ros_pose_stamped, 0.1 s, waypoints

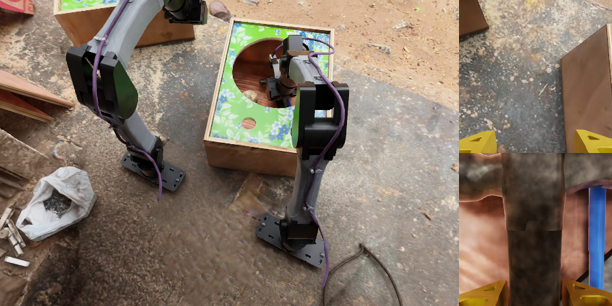R 405 -4 37, 17 21 -96, 64 -77 -6, 26. L 377 274 263, 54 5 -84, 28 -95 12, 40. Camera -166 -124 866, 35 18 -92, 46 -89 0
right_pose: {position: {x: 0.4049, y: -0.0042, z: 0.0374}, orientation: {x: -0.933, y: -0.335, z: -0.115, w: 0.071}}
right_gripper: {position: 0.0262}
left_pose: {position: {x: 0.3766, y: 0.2745, z: 0.2625}, orientation: {x: 0.948, y: 0.152, z: 0.280, w: 0.021}}
left_gripper: {position: 0.0397}

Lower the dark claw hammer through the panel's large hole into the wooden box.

right_pose: {position: {x: 0.4014, y: -0.0047, z: 0.0309}, orientation: {x: -0.933, y: -0.335, z: -0.112, w: 0.071}}
right_gripper: {position: 0.0443}
left_pose: {position: {x: 0.3768, y: 0.2741, z: 0.2626}, orientation: {x: 0.947, y: 0.151, z: 0.282, w: 0.024}}
left_gripper: {position: 0.0403}
